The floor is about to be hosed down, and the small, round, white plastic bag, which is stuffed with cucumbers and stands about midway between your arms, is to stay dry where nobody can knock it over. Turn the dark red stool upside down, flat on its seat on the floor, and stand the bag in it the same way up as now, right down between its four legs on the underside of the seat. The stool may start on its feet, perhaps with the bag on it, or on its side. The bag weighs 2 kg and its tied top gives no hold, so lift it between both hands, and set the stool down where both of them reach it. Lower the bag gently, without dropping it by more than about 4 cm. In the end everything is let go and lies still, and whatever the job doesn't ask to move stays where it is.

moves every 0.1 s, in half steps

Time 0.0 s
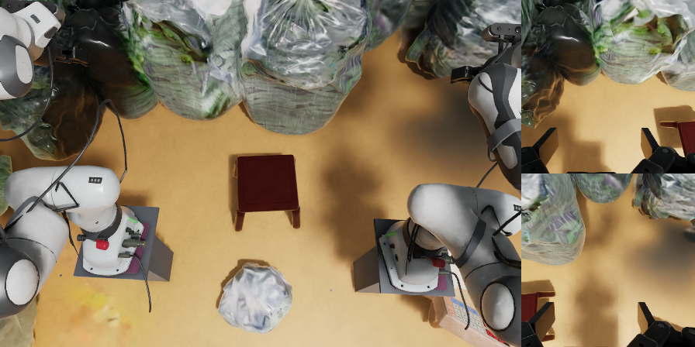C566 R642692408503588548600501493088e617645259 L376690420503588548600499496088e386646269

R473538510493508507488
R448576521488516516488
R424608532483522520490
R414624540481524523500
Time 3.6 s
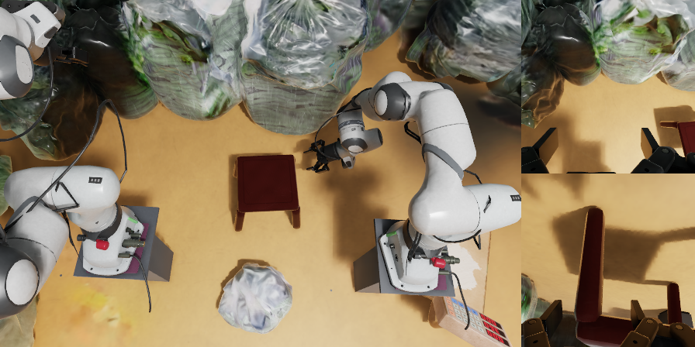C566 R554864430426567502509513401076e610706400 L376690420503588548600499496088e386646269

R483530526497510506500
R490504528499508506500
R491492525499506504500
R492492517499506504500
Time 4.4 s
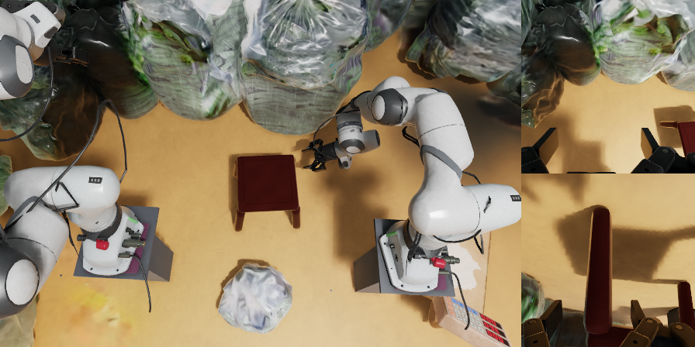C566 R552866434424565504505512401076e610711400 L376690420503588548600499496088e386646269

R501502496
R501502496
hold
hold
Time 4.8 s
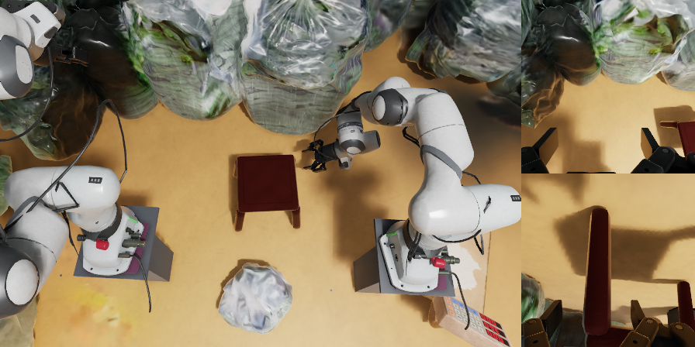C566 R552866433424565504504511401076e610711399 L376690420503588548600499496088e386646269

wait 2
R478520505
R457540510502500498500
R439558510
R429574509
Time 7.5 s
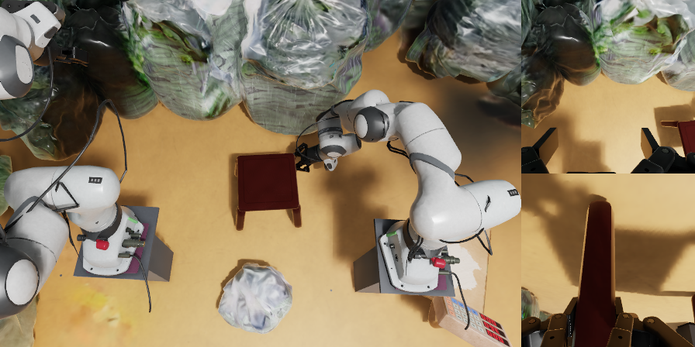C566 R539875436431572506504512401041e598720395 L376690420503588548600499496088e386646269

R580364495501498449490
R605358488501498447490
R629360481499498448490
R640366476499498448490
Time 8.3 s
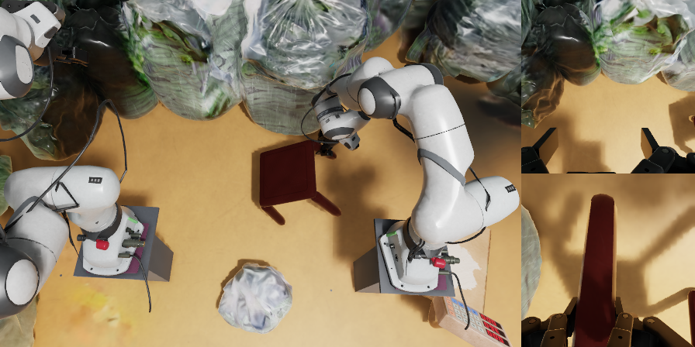C566 R567847439470595508509511401041e590683393 L376690420503588548600499496088e386646269

R492408469499496464490
R464420470501496462490
R446436473501496462490
R440448476503496459490
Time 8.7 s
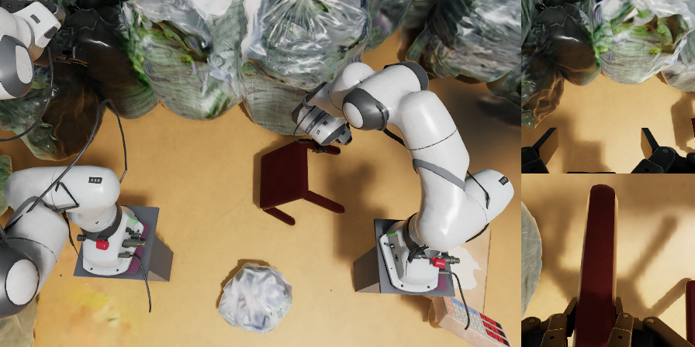C566 R560839437487599507511508401041e576677382 L376690420503588548600499496088e386646269

R428466477503496465490
R423484480503496473490
R421504484499498480490
R418524489498498484490
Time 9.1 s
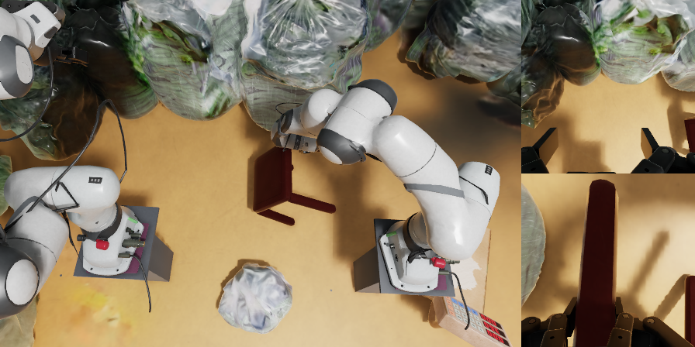C566 R545835435499600509513509401042e558678365 L376690420503588548600499496088e386646269

R416544493496498486490
R412560491498498488490
R418570487497498490490
R425578482497498492490e475590479
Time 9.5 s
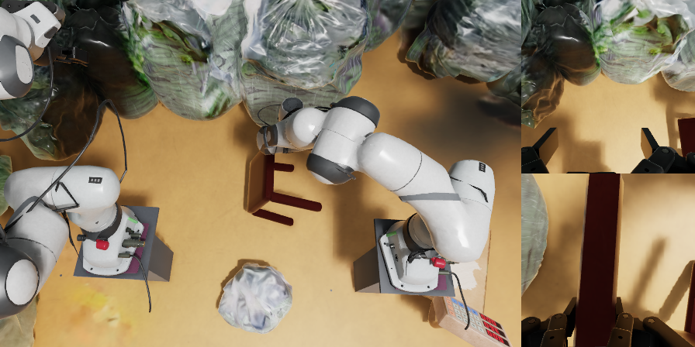C566 R530837437502599511512510401042e552686357 L376690420503588548600499496088e386646269

R438580476495496493490e482586488
R450580470493496493490
R463578465491498493490
R471574461491498493490
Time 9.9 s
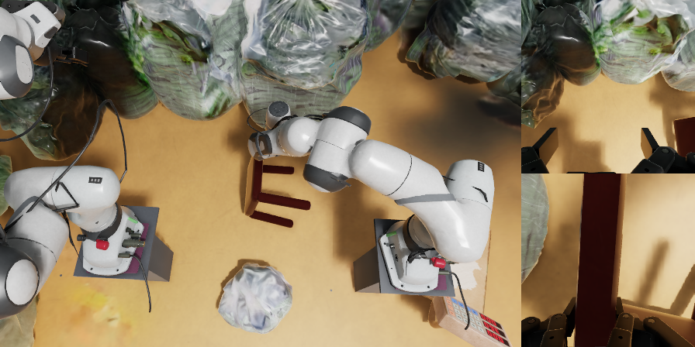C566 R519843437502599511512511401042e550695356 L376690420503588548600499496088e386646269

R479566464491496493490
R490556471493496493490
R507546473493496493490
R519540473493496491490
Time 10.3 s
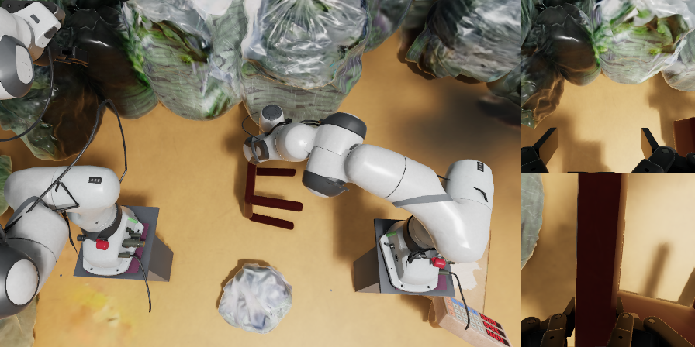C566 R514847436501599511512511401042e549700355 L376690420503588548600499496088e386646269

R525536473493496491490
R529534474493496491490
R531534474493496491490
R533532473493496491490
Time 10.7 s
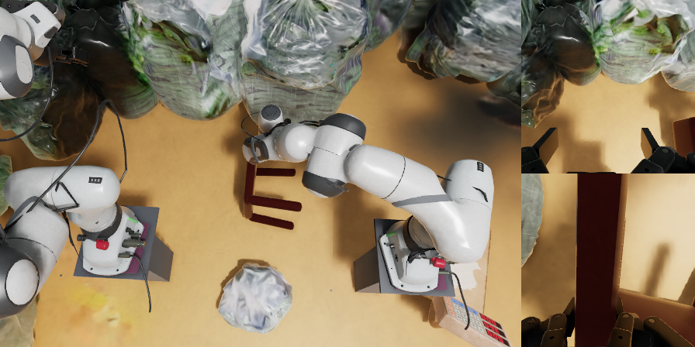C566 R513847436501599511512511401042e549701355 L376690420503588548600499496088e386646269

R533532473493496491490
R533532473493496491490
R521534475491498491490
R507534479489502489490
R495534480487504490490
R485528490487504492490
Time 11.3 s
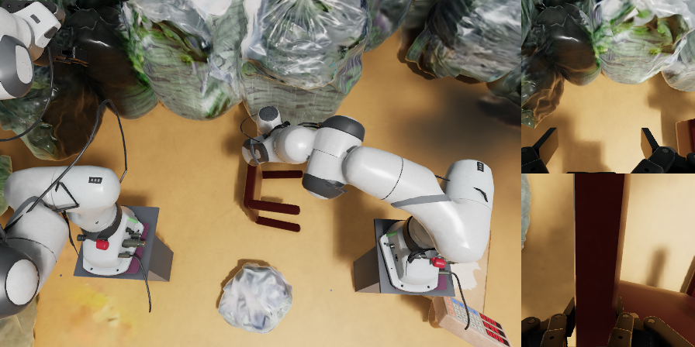C566 R514851434504600506510506401042e550703356 L376690420503588548600499496088e386646269

R465510507489504495490
R450504505490506497490
R444504503488506498490
R442504506488508500490
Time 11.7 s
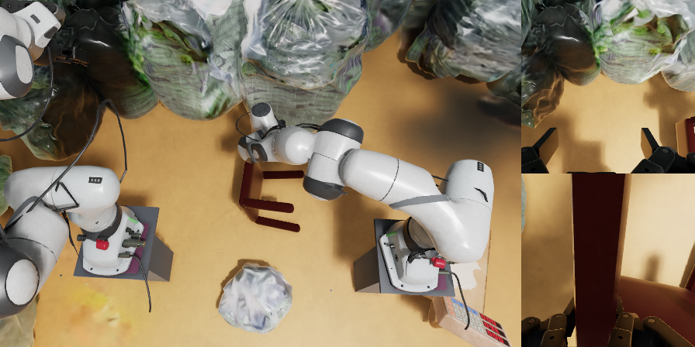C566 R509851435507600502507502400042e551708356 L376690420503588548600499496088e386646269

R456506504490506501490
R470506504494502501490
R482506502
R488504500e510508515
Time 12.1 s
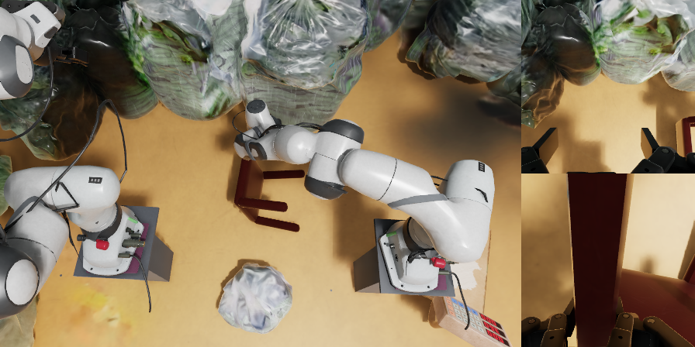C566 R505851435507600500505499400042e552711358 L376690420503588548600499496088e386646269

R492504499e508504513
R492504499
R494504499
R496504499
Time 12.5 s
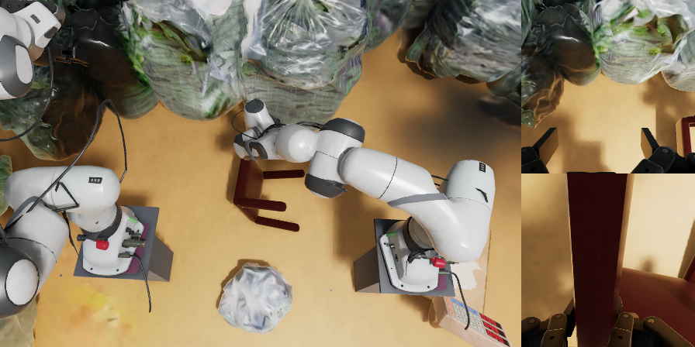C566 R504852436507600500505499400042e553712359 L376690420503588548600499496088e386646269

hold
hold
hold
R502502498
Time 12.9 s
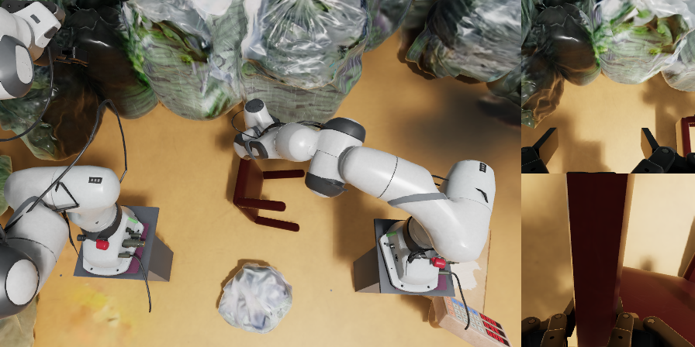C566 R504852436507600499505499400042e553711360 L376690420503588548600499496088e386646269

R504502497
R504502497
R516504496499502508490
R527506492498504518490
R539508491499506526490
R555508489500506530490
R567510485500506528490
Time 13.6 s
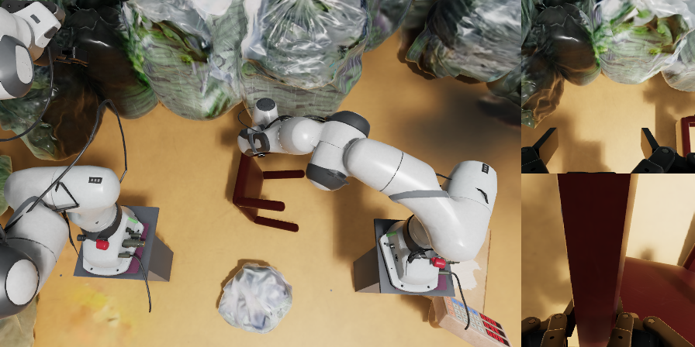C566 R504852436493600498503498400042e555707364 L376690420503588548600499496088e386646269

R574510482501506524490
R570512481502504518490
R562514480503502510490
R552514479
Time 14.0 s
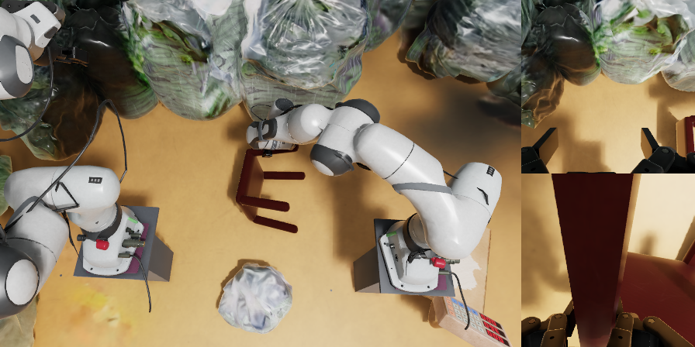C566 R509851436481598497501497400042e558701369 L376690420503588548600499496088e386646269

R544514478
R538514479501500496524
R538514481501500496524
R536514481501500496524
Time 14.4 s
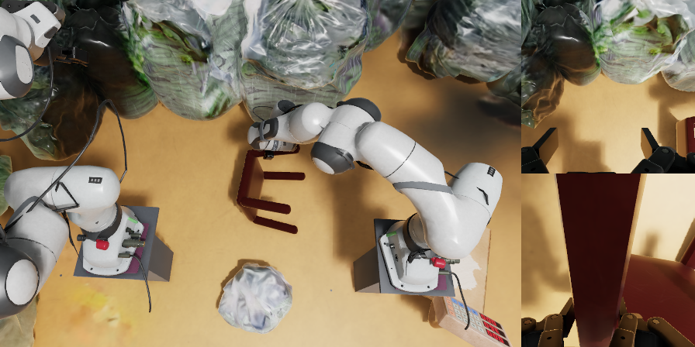C566 R511853434482598497501497400052e559701370 L376690420503588548600499496088e386646269

R533508488504500497518
R516496500504500499509
R502486502
R498486502
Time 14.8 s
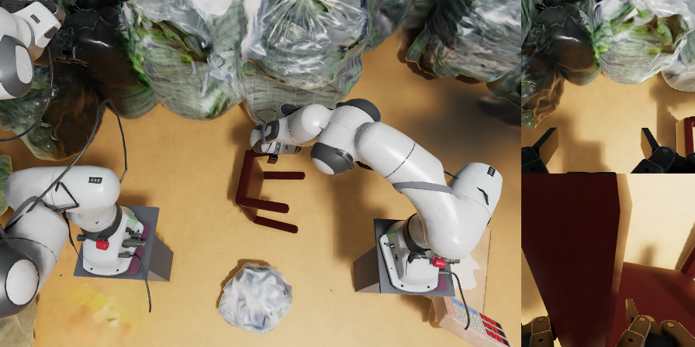C566 R514855433482598498501498400066e559701370 L376690420503588548600499496088e386646269

R498486502
R498486500
R496486501
R496488499
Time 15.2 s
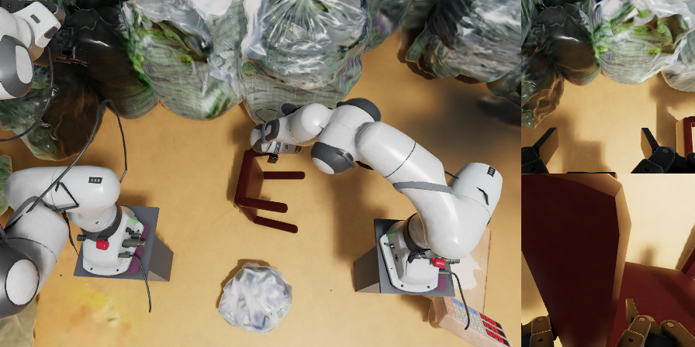C566 R514854434482598498501499400066e559700370 L376690420503588548600499496088e386646269

R498492498
R536488497500500502500
R576486498499500506500
R609480500499500508500
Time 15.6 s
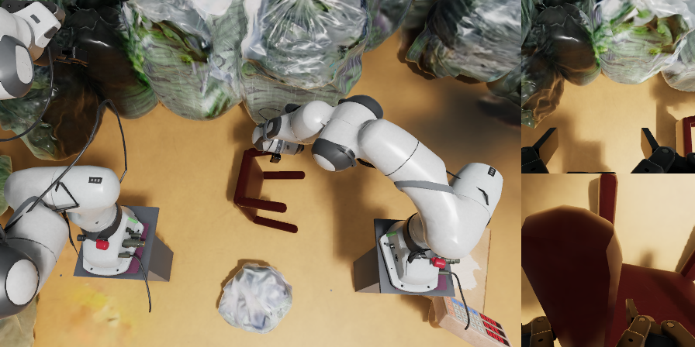C566 R519853433481598500501500400066e560697372 L376690420503588548600499496088e386646269

R625474502497500510500
R628466503496500513500e603430589
R621462502496500515500e614432588
R581468501498500512500
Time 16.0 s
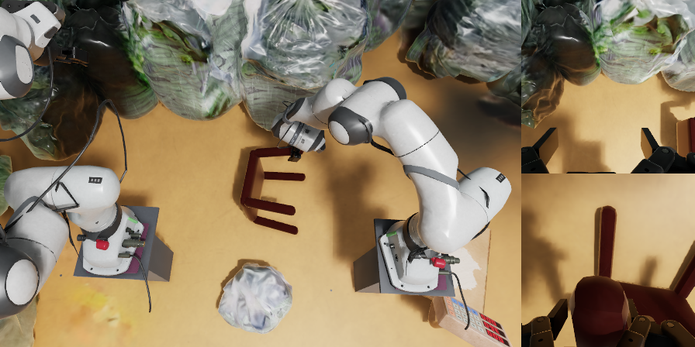C566 R538850434476597499501499400066e572689382 L376690420503588548600499496088e386646269

R542476500499502508500
R510484501
R492494497
R488500498
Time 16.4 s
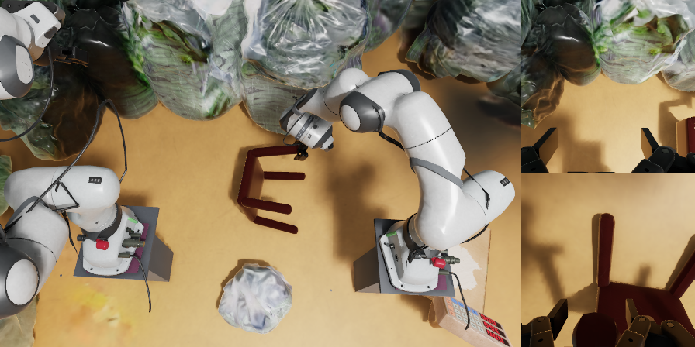C566 R542847433474596498501498400066e578685386 L376690420503588548600499496088e386646269

R494502503
R501502508
R503504510
R503504510
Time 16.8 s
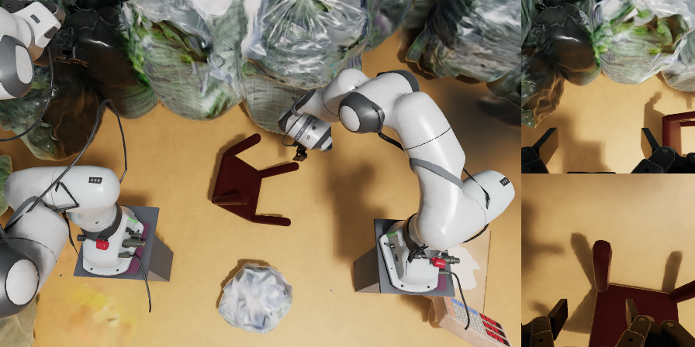C566 R541847433474597499501499400066e577685386 L376690420503588548600499496088e386646269

R503504510
R501504508
R501504508
R497504506
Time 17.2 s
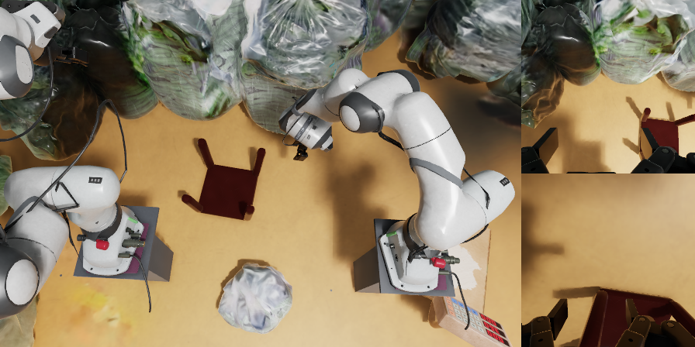C566 R542847434474597499500499400066e578685386 L376690420503588548600499496088e386646269

R497504504
R496504501
R498506498
R498506498
